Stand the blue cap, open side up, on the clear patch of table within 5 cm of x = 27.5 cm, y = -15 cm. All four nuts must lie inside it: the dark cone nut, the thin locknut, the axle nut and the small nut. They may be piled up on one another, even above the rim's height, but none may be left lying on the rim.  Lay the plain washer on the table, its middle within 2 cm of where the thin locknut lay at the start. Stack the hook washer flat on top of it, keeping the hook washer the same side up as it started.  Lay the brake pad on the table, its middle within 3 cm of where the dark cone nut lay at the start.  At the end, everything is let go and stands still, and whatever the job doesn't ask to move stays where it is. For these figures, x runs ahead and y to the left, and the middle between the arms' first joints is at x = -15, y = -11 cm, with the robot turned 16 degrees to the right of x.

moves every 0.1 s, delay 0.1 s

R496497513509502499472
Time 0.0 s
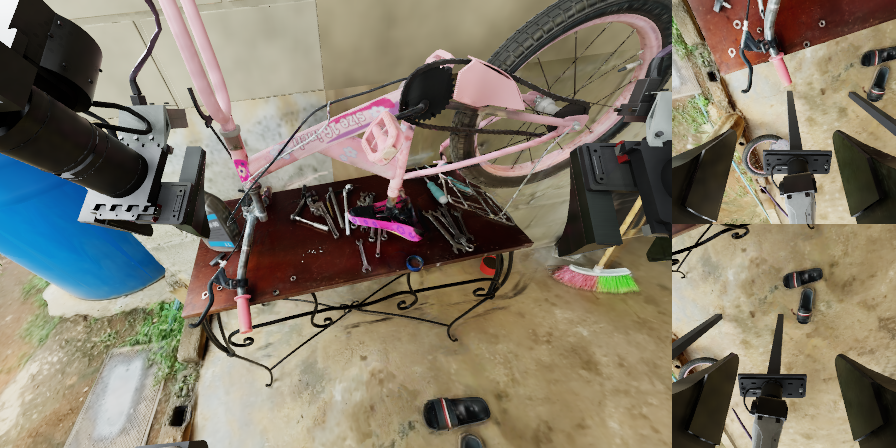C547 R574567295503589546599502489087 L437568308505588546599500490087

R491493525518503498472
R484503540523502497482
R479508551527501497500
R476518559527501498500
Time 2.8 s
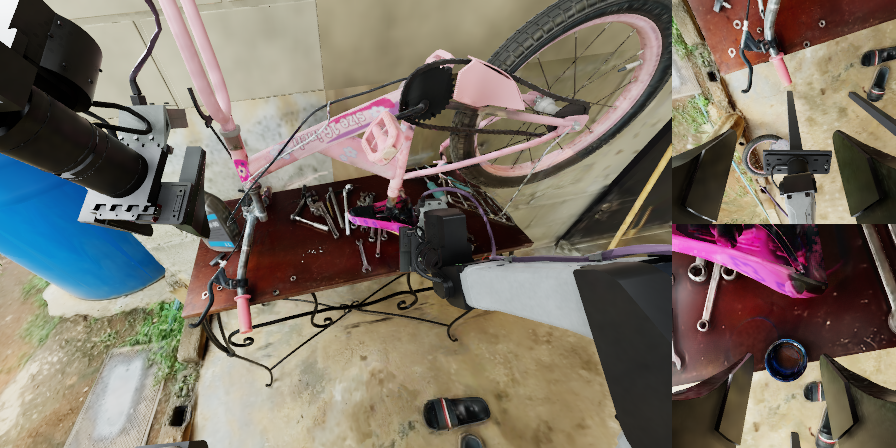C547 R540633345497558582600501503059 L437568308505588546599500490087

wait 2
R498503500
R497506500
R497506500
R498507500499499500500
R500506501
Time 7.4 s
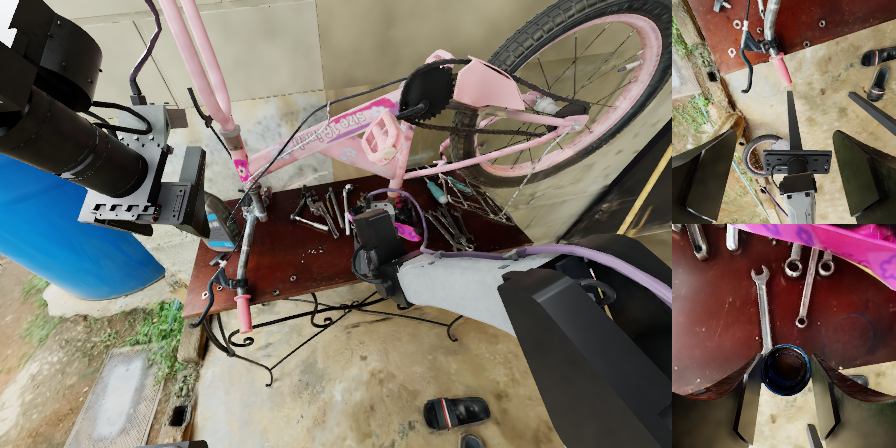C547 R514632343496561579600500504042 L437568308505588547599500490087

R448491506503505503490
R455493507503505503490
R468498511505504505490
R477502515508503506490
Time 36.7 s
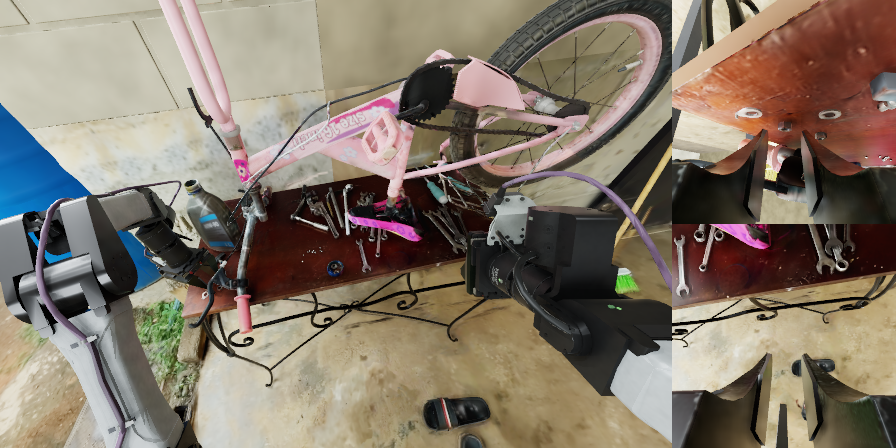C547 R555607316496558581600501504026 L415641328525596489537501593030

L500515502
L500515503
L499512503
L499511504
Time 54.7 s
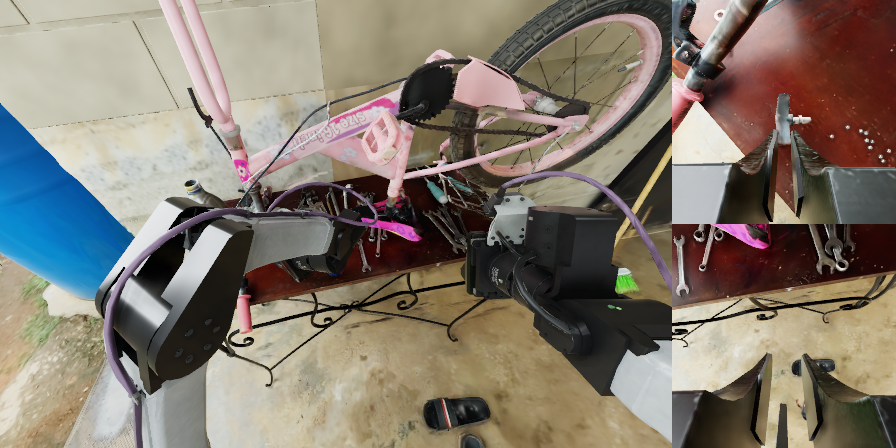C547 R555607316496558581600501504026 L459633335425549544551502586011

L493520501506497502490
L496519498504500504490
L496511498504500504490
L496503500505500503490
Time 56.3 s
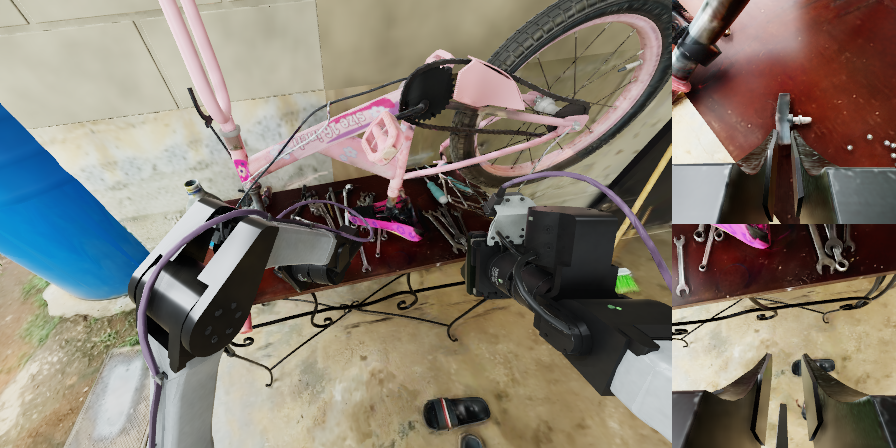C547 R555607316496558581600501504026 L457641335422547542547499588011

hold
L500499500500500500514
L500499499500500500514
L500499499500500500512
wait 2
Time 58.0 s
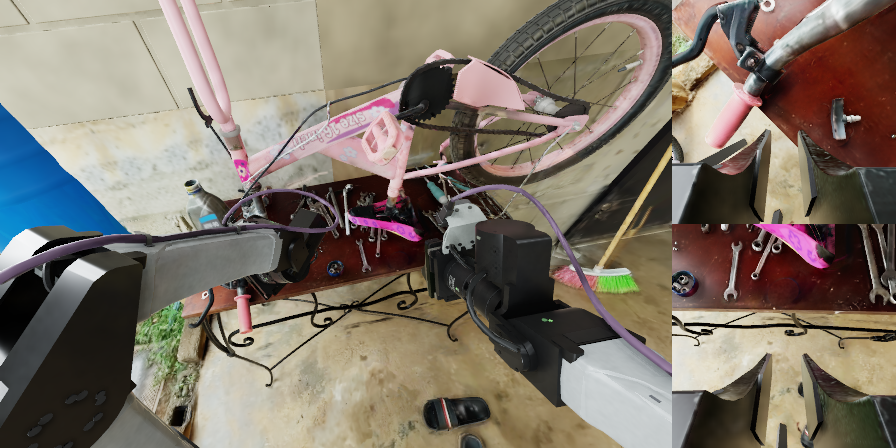C547 R538610319480551584597500523026 L448629323434564539555506583024

R408492522523470509500 L464465489476523465500
R407484524525470510500 L464476497473522465500
R405476525527470512500 L464484503473520465500
R406475524526470513500 L469496506475519468500
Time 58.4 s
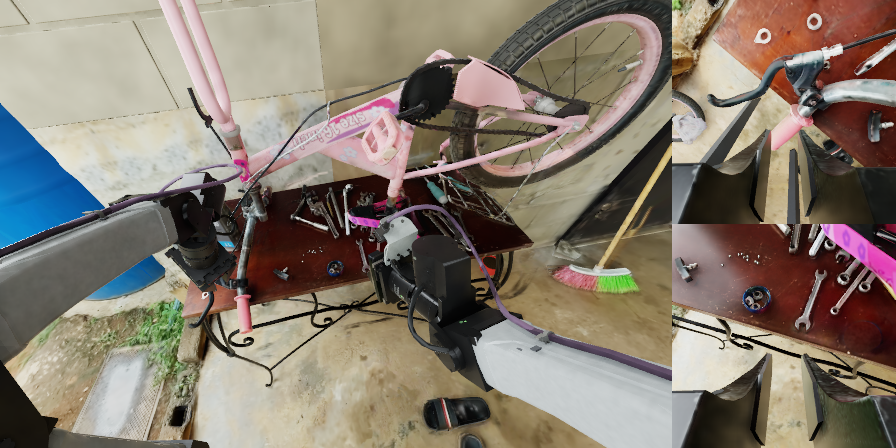C547 R508619324451539578585503552026 L426619318463590524562505578024

R405474524525470514500 L473501505478516470500
R408480519523470514500 L479499506484514474500
R410488514520469513500 L482496509489511478500
R417492510516472513500 L487497511494508484500
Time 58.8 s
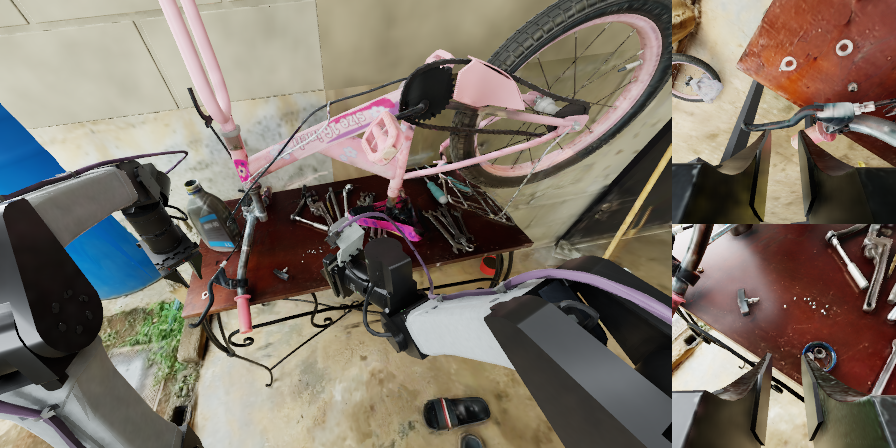C547 R482623330428524565568503574026 L411621321487599503568507573024

R424493508514474513500 L490499512498506488500
R436493506512479512500 L499502511501504491500
R446496504510482511500 L506505512504502493500
R463503501506488508500 L509502510504502494500
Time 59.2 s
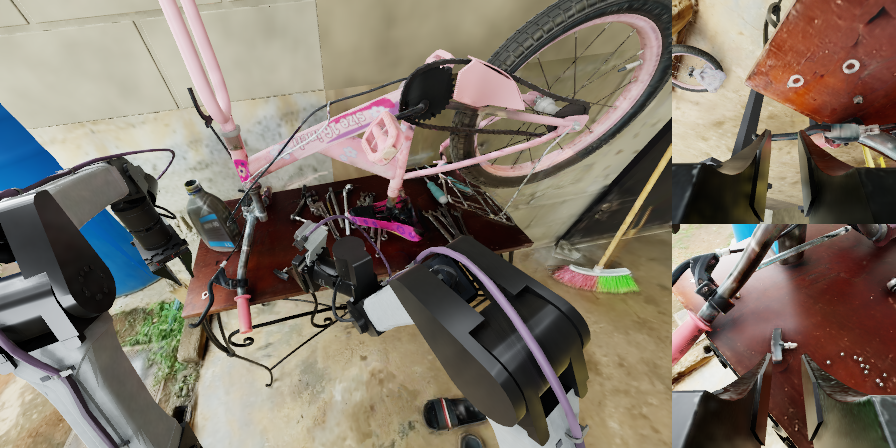C547 R462627335414513549550502587026 L405623323494600497570506571024

R476510499504493506500 L508500510504502495500
R492513497503498503500 L507500510504501495500
R501513498503501500500 L506500510504501495500
R501505498504501500500 L506500509504501495500
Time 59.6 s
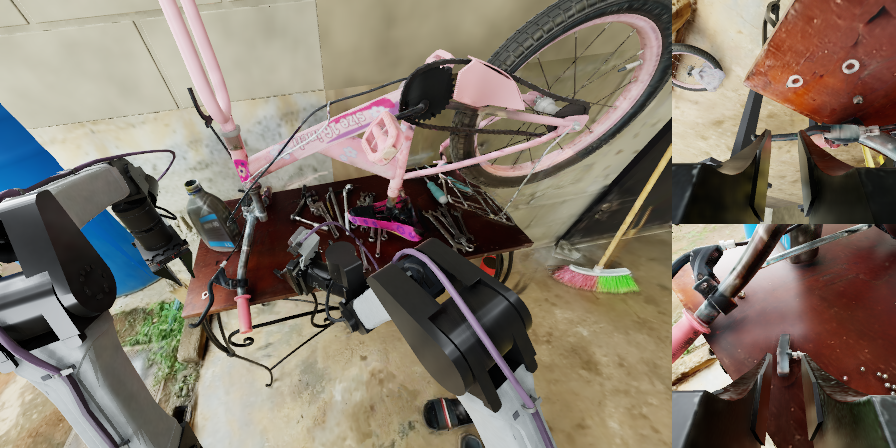C547 R458633336412512545546503589026 L405624323495600497570506571024

R500501498504500501500 L506499510505501495500
R499500498504500501500 L505499509504501496500
R498500498504500501500 L503498508504501498500
R498500498504500501500 L501498507503501499500
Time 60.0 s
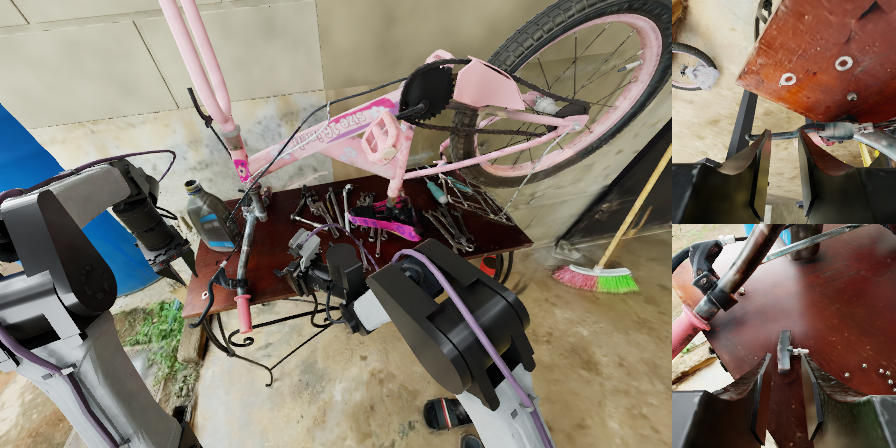C547 R458634335412512545546503589026 L407624324499600498570502571024

R499500499504500501500 L499498506
R499501499 L498498504
R499503498 L498499502
R499503498
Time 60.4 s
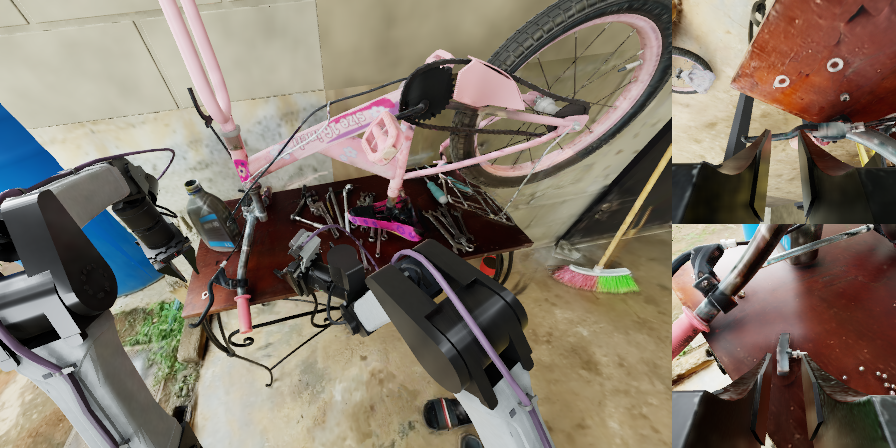C547 R458633335412509546546501589026 L407624326500600501571500571024

R499502499
R498500499
R498500499
R498500499
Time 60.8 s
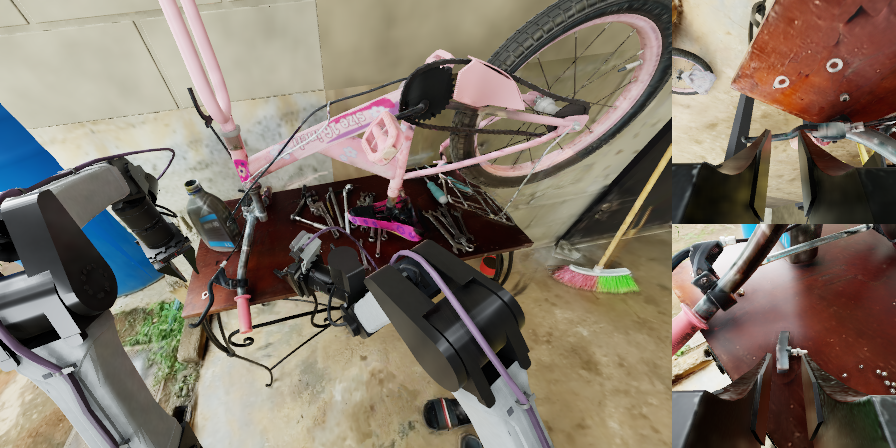C547 R458634335412509546546500589026 L407624326500600501571500570024

hold
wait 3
R498502499
R497504497
R495506496
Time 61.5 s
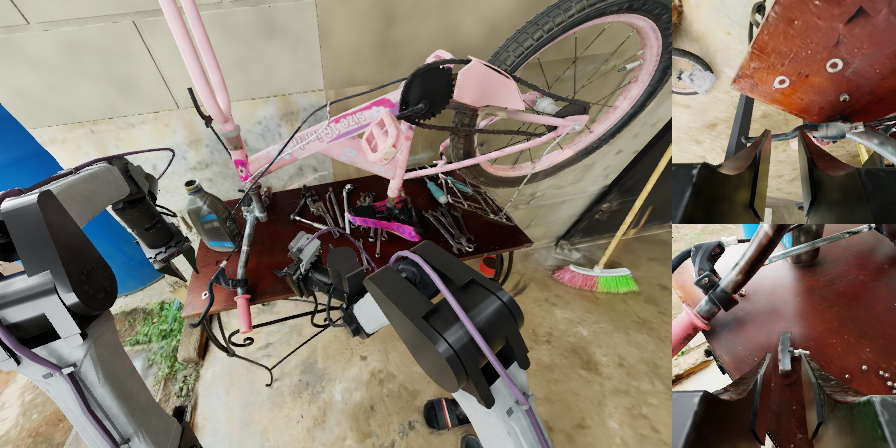C547 R458634335412509546546500589026 L407624326500600501571500570024

R497508497
R500508500
R501504502
R502503503500501500500
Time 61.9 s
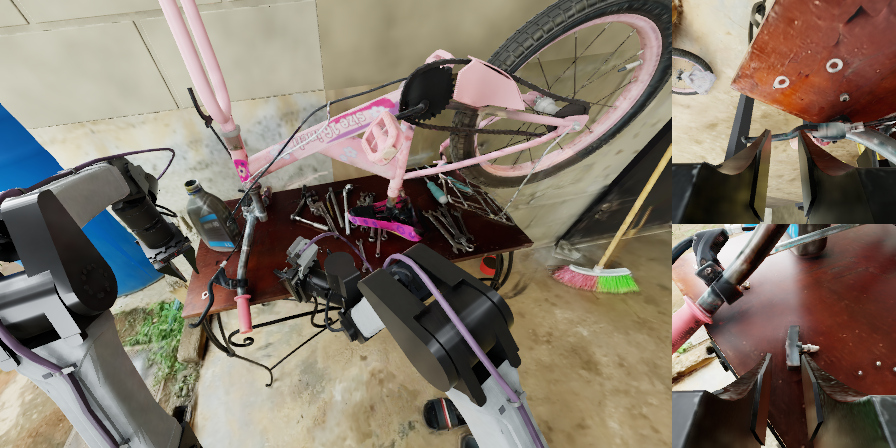C547 R457637333411511545546501589026 L407624326500600501571500570024

R502502503
R502501503
R502503504501502501500
R503504504
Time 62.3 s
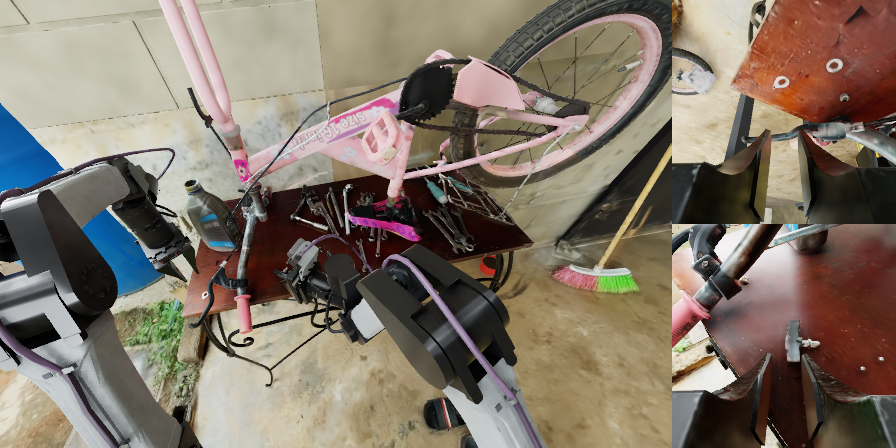C547 R457639333412511546546501589026 L407624326500600501571500570024

R503506504501503501500
R504508504
R500500500500500500500
R500500500500500500500
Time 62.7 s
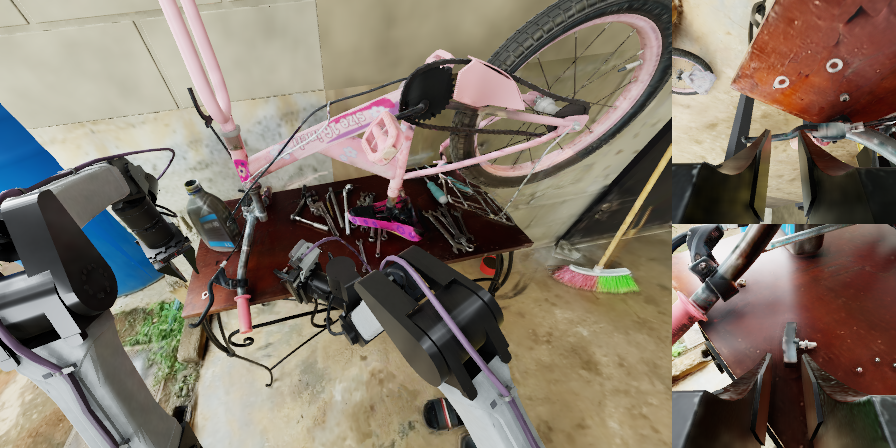C547 R457639334412508547547499588026 L407624326500600501571500570024

hold
hold
R500501500499500500474
R500500500500500500474
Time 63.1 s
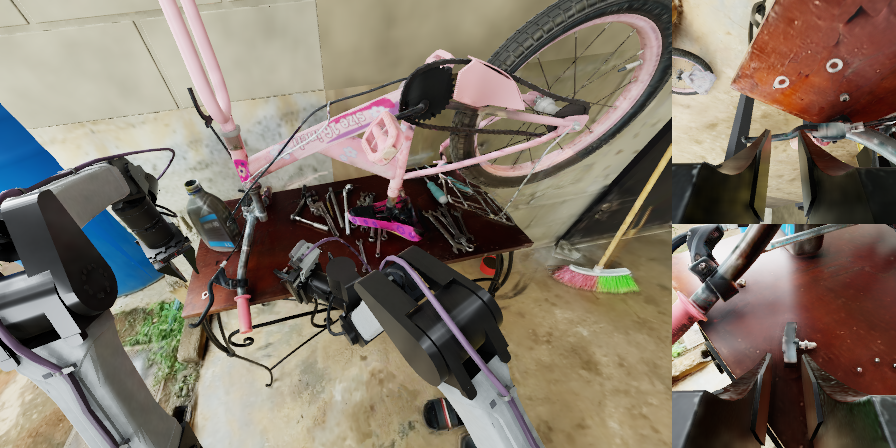C547 R457639334412508547547499588019 L407624326500600501571500570024

R500501500500500500488
R500501500499500500491
R500501500499500500491
R500501500499500500491
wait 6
R499487497498498498491
R498474495496497497491
R493462494497488498491
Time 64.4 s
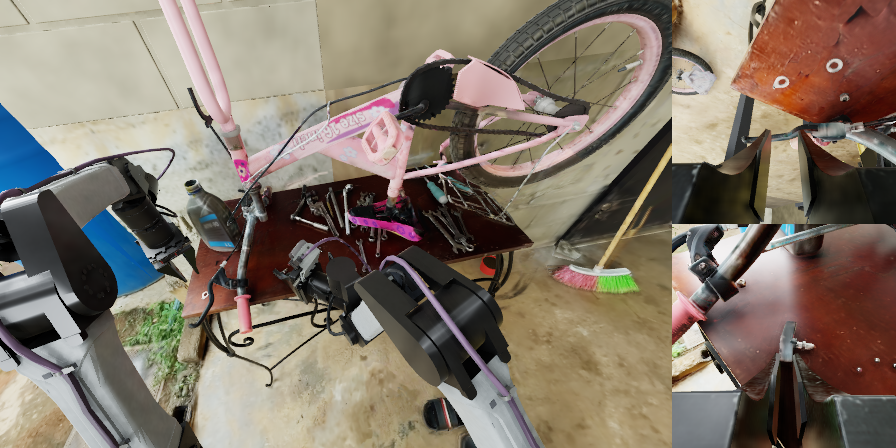C547 R457638334412508547547499588011 L407624326500600501571500570024

R487451493500480500491
R486468495498471501490
R489489498495465500490
R493499504494461500490
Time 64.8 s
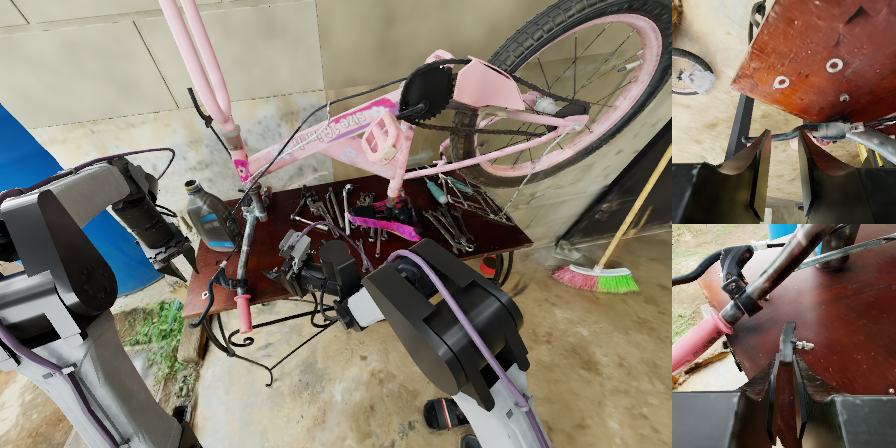C547 R452631332405511531531503595011 L407624326500600501571500570024

R494513503492459499490
R490520498490461498490
R486516495491463499490
R481508494495468501490
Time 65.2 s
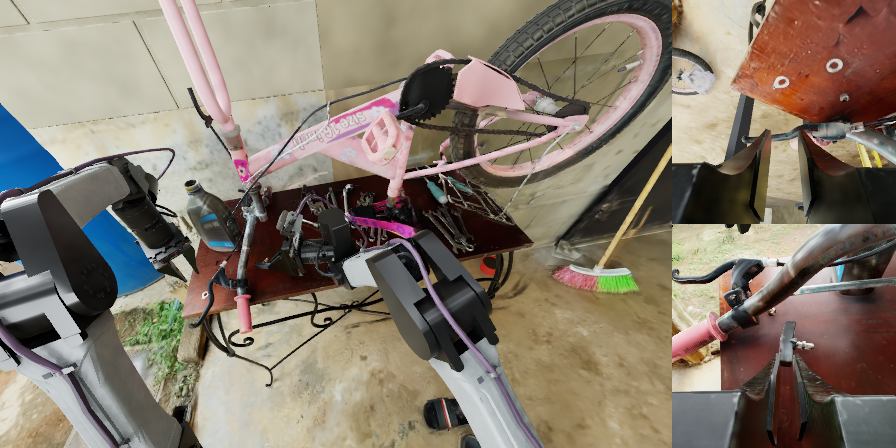C547 R447632339400509498498505600011 L407624326500600501571500570024

R479504495498473502490
R483500487501482502490
R486496478504488503491
R489494473502493502491
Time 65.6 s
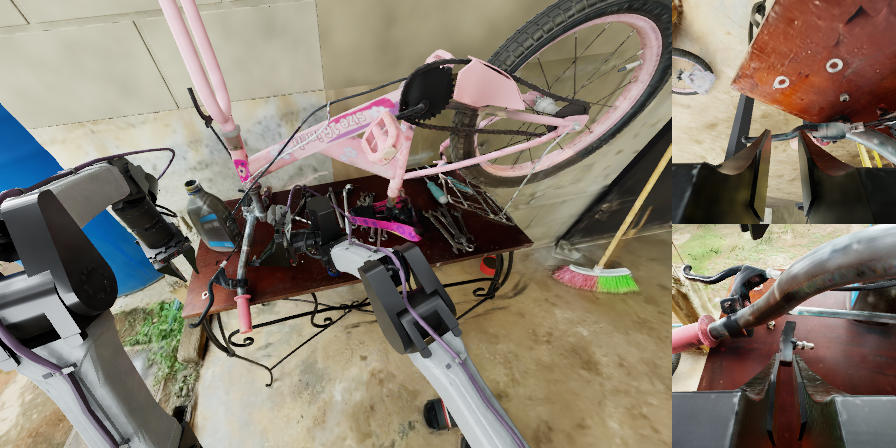C547 R440633342403506478479503598011 L407624326500600501571500570024

R492492476501496501491
R499496488502499501491
R505498502503501501490
R505497502
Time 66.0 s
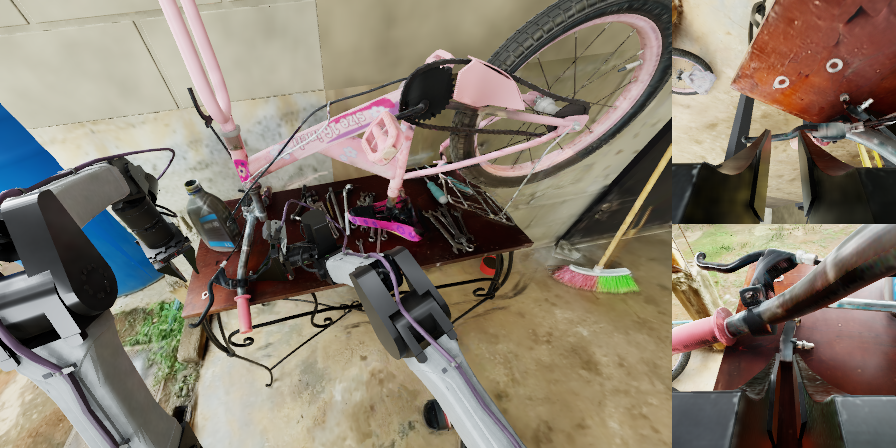C547 R439638335403507475475505597011 L407624326500600501571500570024

R504496502
R504496502
R504496502
R504496502
R504496502
R504496502
R503496501
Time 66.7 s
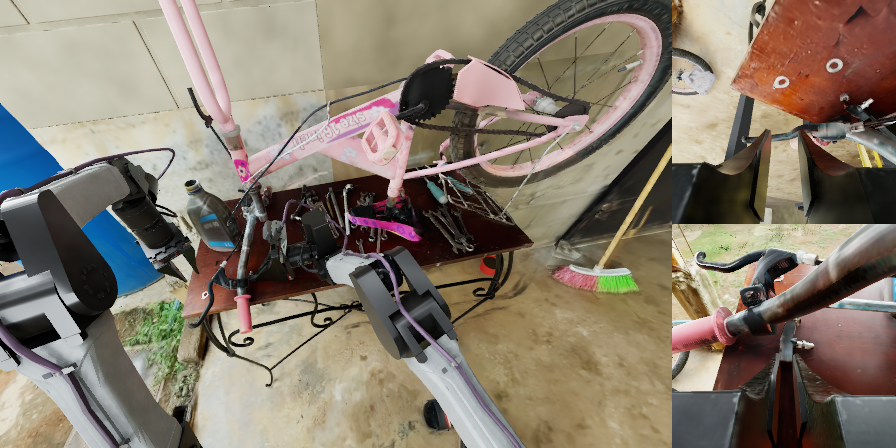C547 R439638335403506475475504597011 L407624326500600501571500570024

R502496500
R502497500
R502496501
R502497501
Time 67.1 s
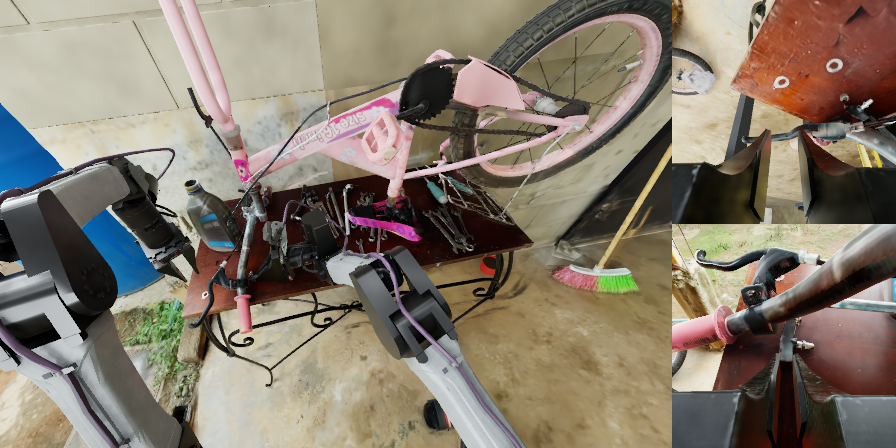C547 R439638335403507475475503597011 L407624326500600501571500570024

R501497501
R501497501
R501497501
R501497501
R501497501
R501497501
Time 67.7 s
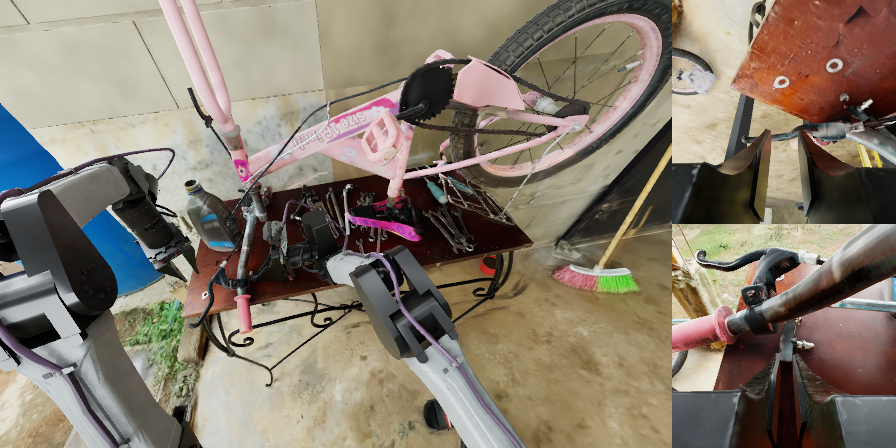C547 R439638335403507475475503597011 L407624326500600501571500570024

R501497501
R501497501
R500497501
R500497501
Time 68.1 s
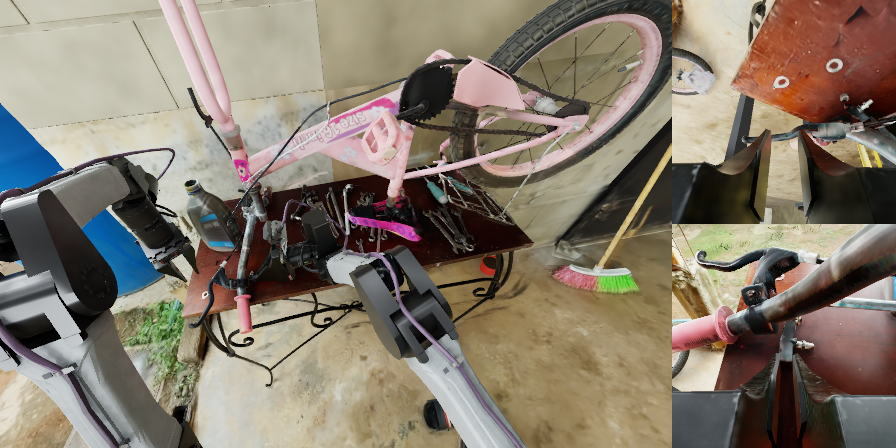C547 R439638335403507475475504597011 L407624326500600501571500570024

R500498501
R500498501
R500497500
R499497501
R499497502502501501491
R495497502502502501490
R492497501503502501490
R489497501503503501491
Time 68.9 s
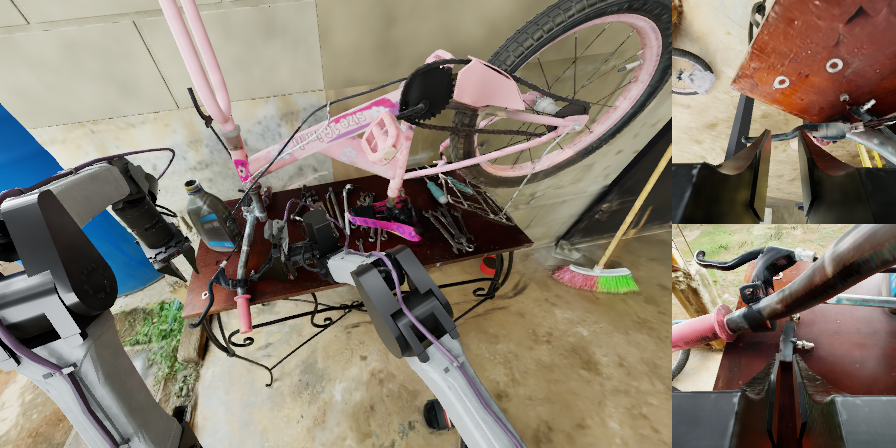C547 R440638335403507476476505597011 L407624326500600501571500570024

R487497501504504501491
R488497501504504501490
R489497502504504501491
R489497501504503501491
R490497500504502502490
R490497499504502502491
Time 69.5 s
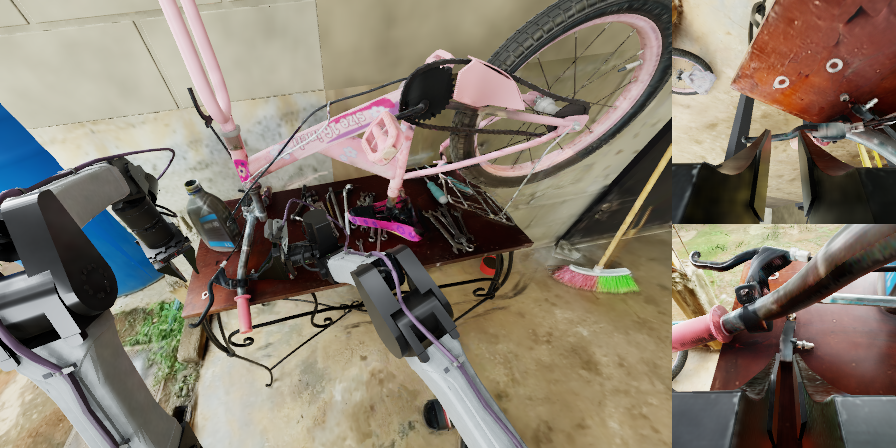C547 R439638336403507477478505597011 L407624326500600501571500570024

R490497499504502502491
R490497498504501502491
R492498496503500501491
R495499497
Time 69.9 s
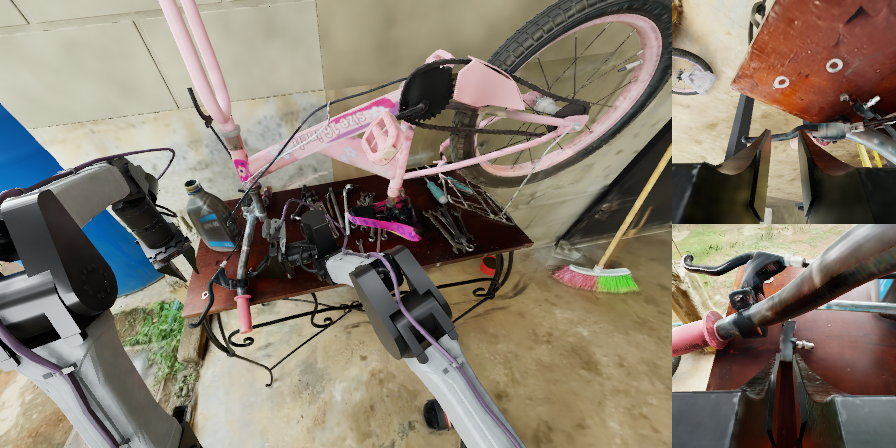C547 R438638337402507480480503598011 L407624326500600501571500570024

hold
R502500501
R502500501
R502500501
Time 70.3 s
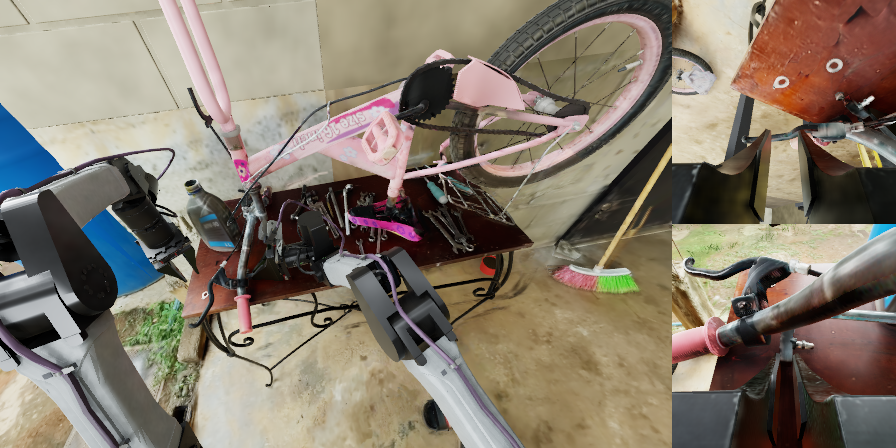C547 R436638336402507480480502598011 L407624326500600501571500570024

R502499501
R502499501
R502499501
R501499501
R501498501
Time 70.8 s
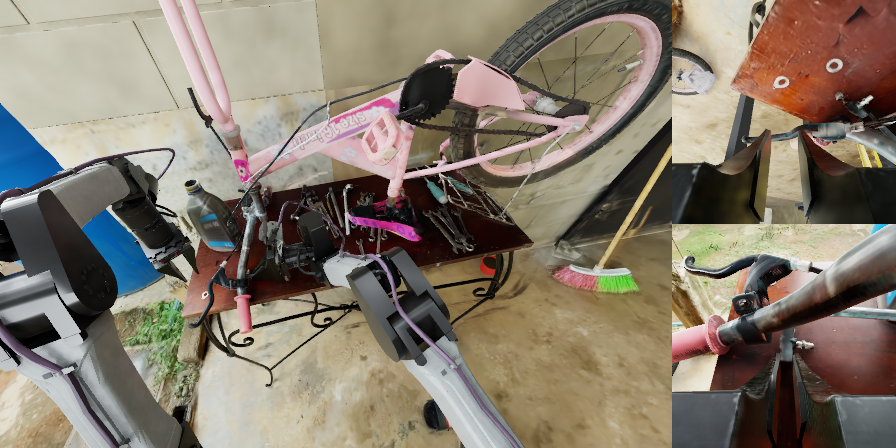C547 R436638335402507480480502598011 L407624326500600501571500570024

R500498501
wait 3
R501499497500498500491
R501499494499496500491
R502500493499495500491
R502501491498494500491
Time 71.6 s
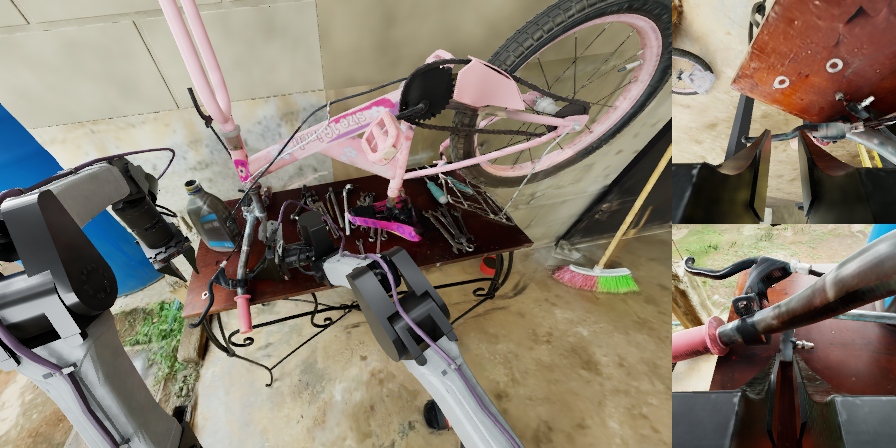C547 R436638336402507480480501598011 L407624326500600501571500570024

R502501491498494500491
R502501492498495500491
R501502497498498500491
R501503500499500500491
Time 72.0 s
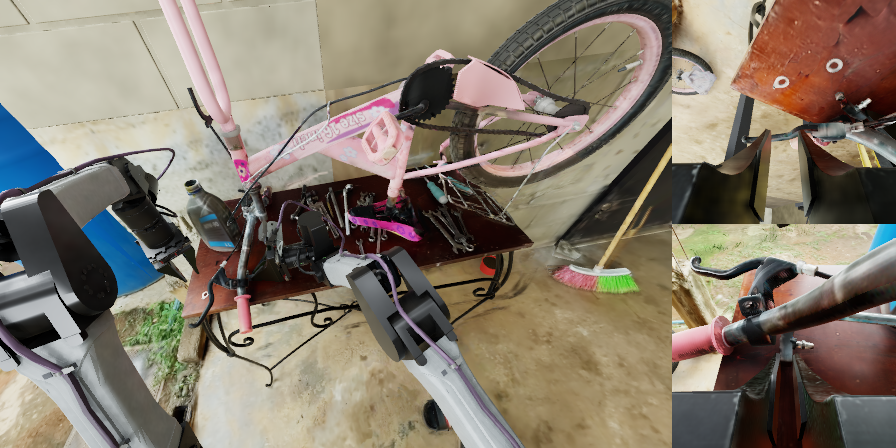C547 R437637335403507477477501597011 L407624326500600501571500570024

R501502500
R500502500
R500503500
R501503500
R501502500
R500502500
R500502500
R500502500
R501503500
R501503500
R501503500
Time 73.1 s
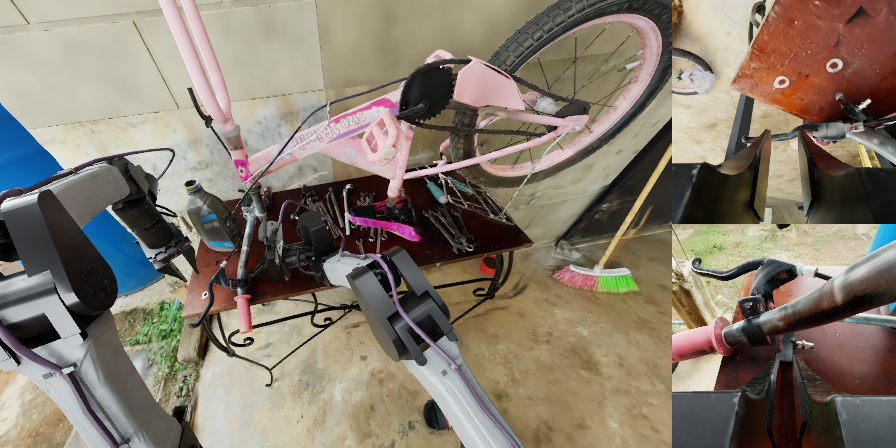C547 R436637335403506477477501597011 L407624326500600501571500570024

R501503500
R501503500
R500503500
R501503500
R500503500
R500503500
R500503500
R500503500
R500503500
R501503500
R500503500
R500503500
R500503500
R500503500
R501503500
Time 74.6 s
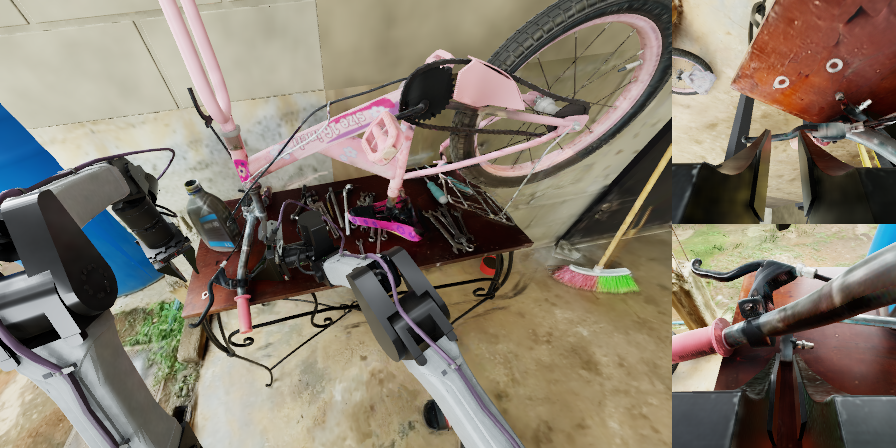C547 R436637335403506477477501597011 L407624326500600501571500570024

R501504500
R501504499
R501504499
R502505499498500499491
R502506499
R502507499
R502508498
R502506498
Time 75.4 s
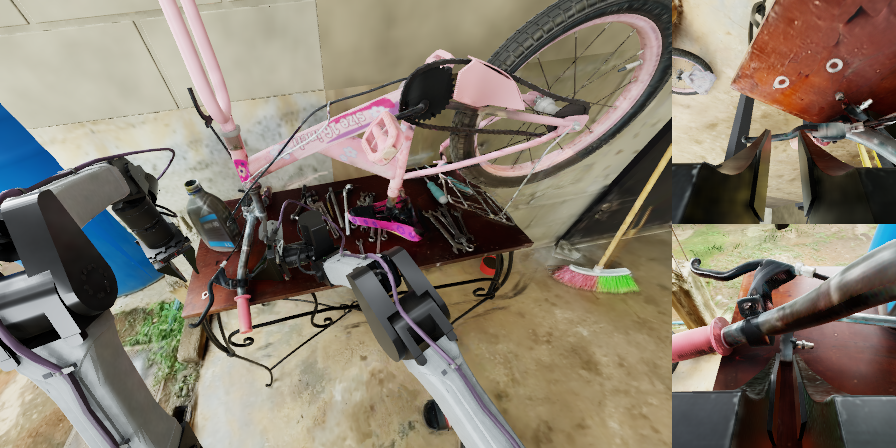C547 R437637335403506478478501597011 L407624326500600501571500570024

R501504498
R501504498
R501504498
R501504498
R501504498
R501503498
R501503498
R501503498
R501503498
R501503499
R501503499
hold
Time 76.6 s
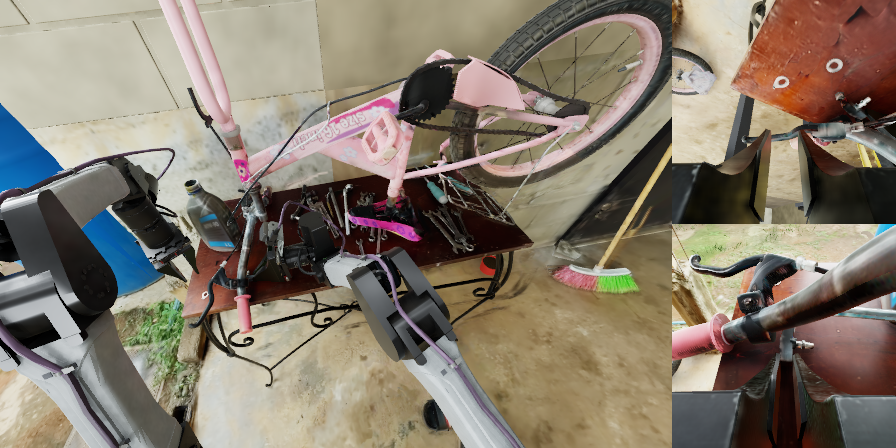C547 R437638335403507477478502597011 L407624326500600501571500570024

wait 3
R498500501500502499491
R496500502501503499491
R495500503501504499491
R493500503501504499491
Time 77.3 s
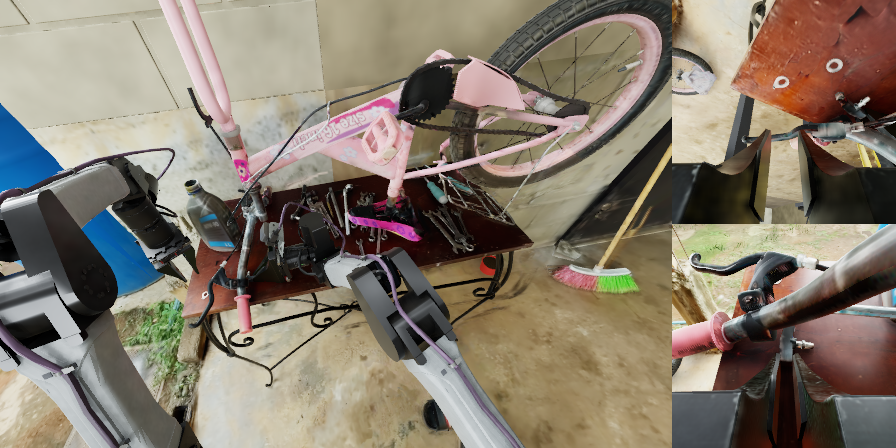C547 R437638335403507477477502597011 L407624326500600501571500570024

R492499502501504499491
R491499502501505499491
R491499504501506499491
R490499504501506499491
R488499503501506499491
R487499501501506499491
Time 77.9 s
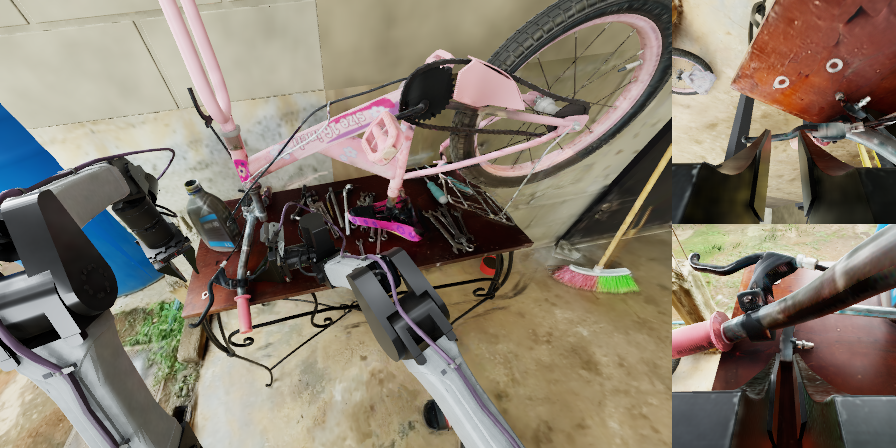C547 R437638335403506478478501598011 L407624326500600501571500570024

R487499501501505499491
R488499500501504499491
R488499499500504499491
R489499499500503499491
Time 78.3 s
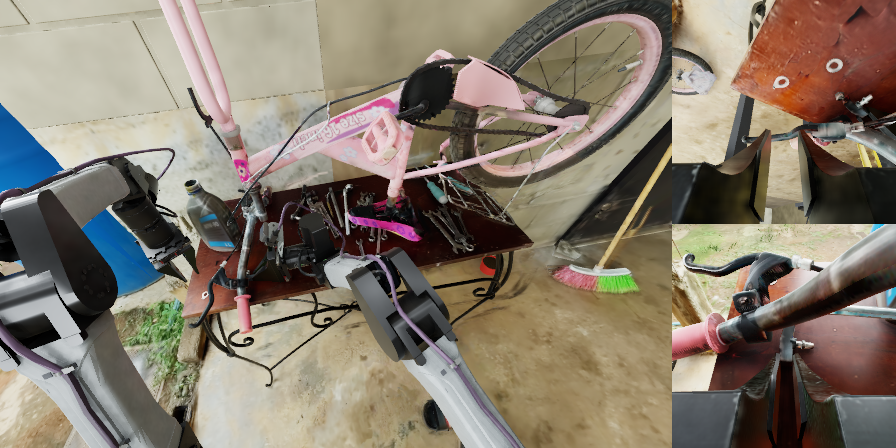C547 R437638335402506480480501598011 L407624326500600501571500570024

R489499499500503499491
R489499498500503499491
R490499498
R493499498
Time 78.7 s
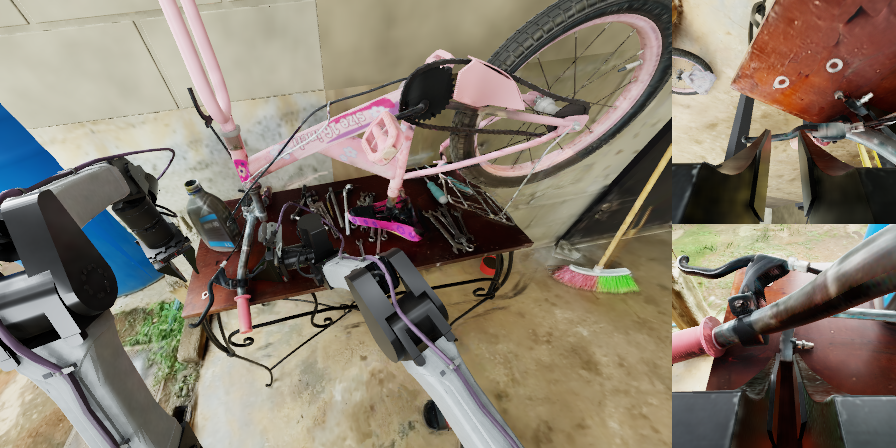C547 R435638336402507482482500598011 L407624326500600501571500570024

R497500498
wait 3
R502497498498497499491
R503495497497495499491
R504491496497492499491
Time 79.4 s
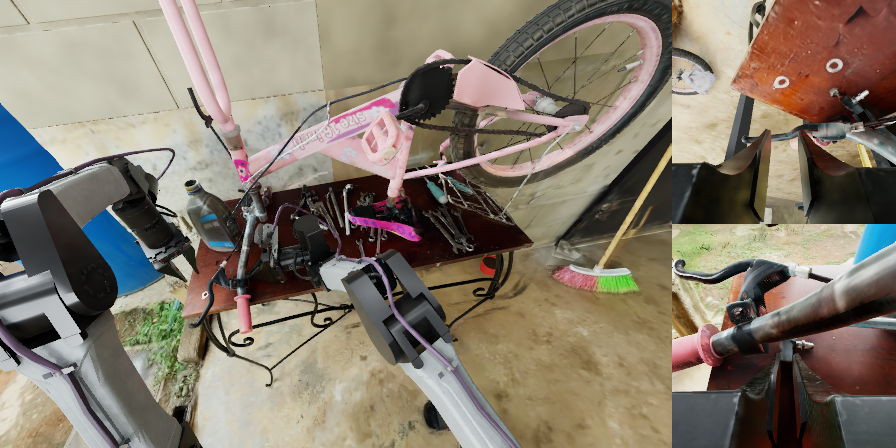C547 R434639335402507483483500599011 L407624326500600501571500570024

R505492497498493499491
R507492498499492500491
R509492499500492501491
R510492500500491502491
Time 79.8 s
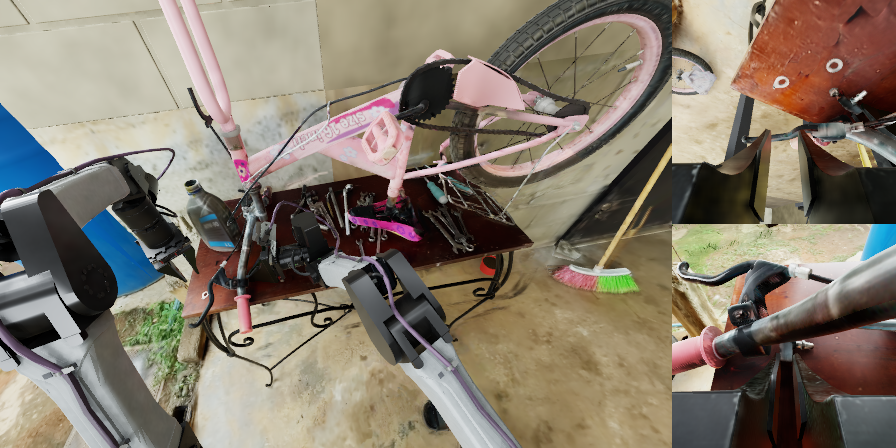C547 R434638335402509480480505598011 L407624326500600501571500570024

R509492502502492503491
R508493502503491503491
R508495502502491503491
R509497502502491503491
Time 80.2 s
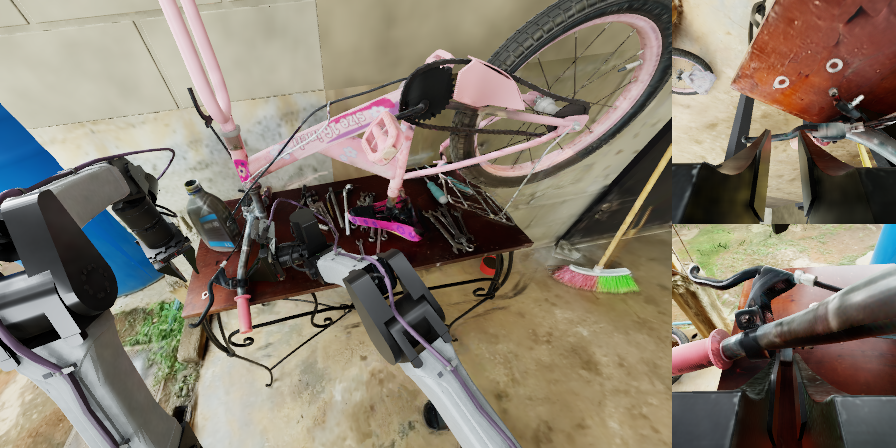C547 R433637334403509476476506597011 L407624326500600501571500570024

R509498501502492503491
R509498503503492503491
R508497504503493504491
R509500505504495504491
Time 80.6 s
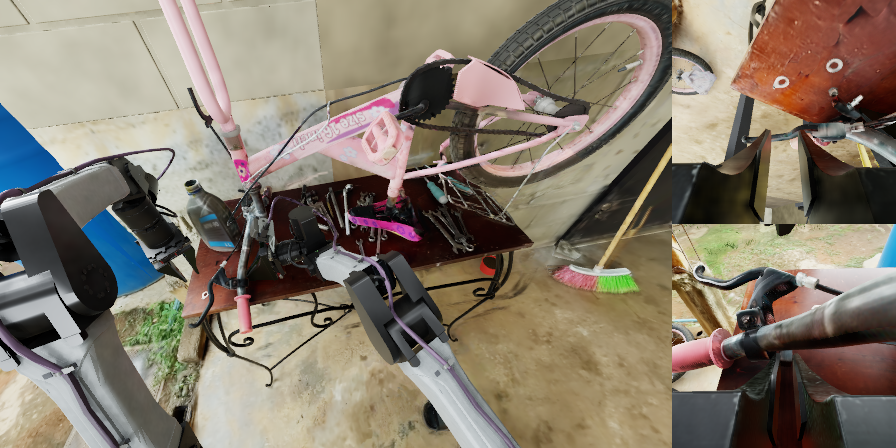C547 R433637334404509472472506596011 L407624326500600501571500570024

R510503506504498503491
R510505507505499503491
R510505507505499503491
R510505507504499503491
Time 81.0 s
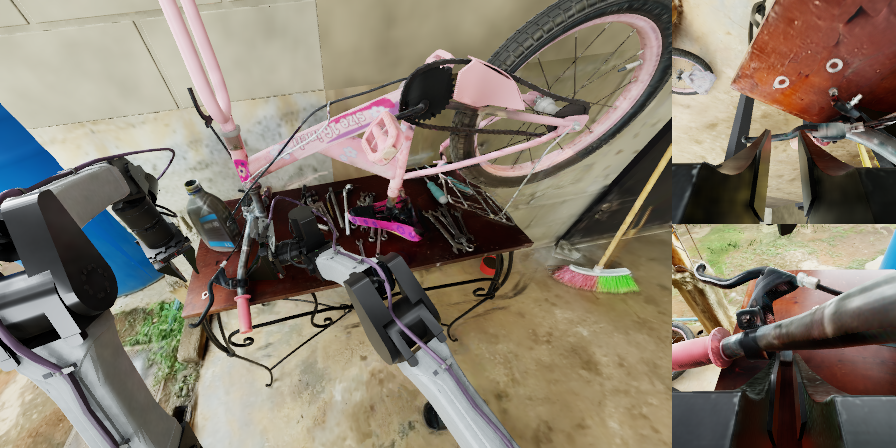C547 R433637334405508471471506596011 L407624326500600501571500570024

R510505507504499503491
R510504507504499503491
R510505506504499503491
R510505507504499503491
R509504506503499503491
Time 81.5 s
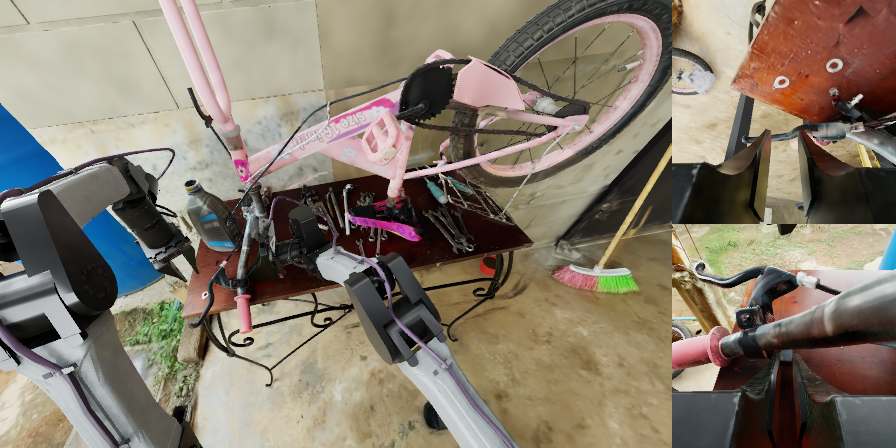C547 R433637334405508471471504596011 L407624326500600501571500570024

R507504504
R504503502
R501503500
R500503499
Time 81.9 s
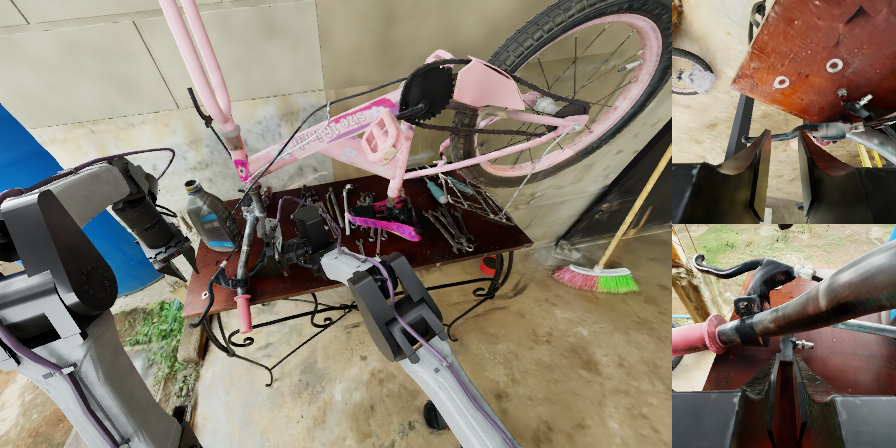C547 R435637336405506470470500595011 L407624326500600501571500570024

R499502499
R499502499
R499502499
R500502499
R500502499
R499502499
R499502499
R500502499
